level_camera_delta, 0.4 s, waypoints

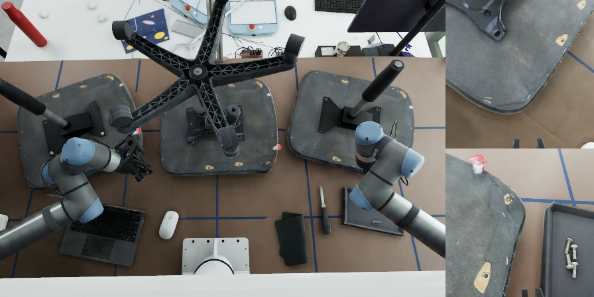R 573 1021 240, 42 88 -21, -7 -20 -98, 11. L -291 974 245, 40 92 5, 57 -21 -80, 21. Camera 1131, 0 95 32, 100 0 0

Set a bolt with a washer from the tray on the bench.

R464540398517507453499 L500500500500500500499
